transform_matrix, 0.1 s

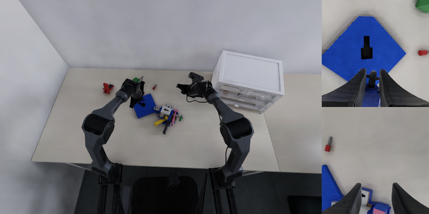R 440 -107 156, 42 26 -87, -19 -91 -37, 34. L 408 168 135, 28 -2 -96, 89 -36 27, 14. Camera -93 13 992, 46 2 -89, 3 -100 -1
right matrix: 0.887 -0.191 0.420 0.440 -0.320 -0.911 0.261 -0.107 0.333 -0.365 -0.869 0.156; gripper: 0.034
left matrix: 0.355 0.891 0.284 0.408 0.931 -0.365 -0.019 0.168 0.087 0.271 -0.959 0.135; gripper: 0.014

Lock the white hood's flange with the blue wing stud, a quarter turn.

right matrix: 0.880 -0.053 0.473 0.446 -0.192 -0.949 0.251 -0.104 0.435 -0.311 -0.845 0.155
left matrix: 0.467 0.823 0.324 0.379 0.874 -0.485 -0.028 0.140 0.134 0.296 -0.946 0.150; gripper: 0.000
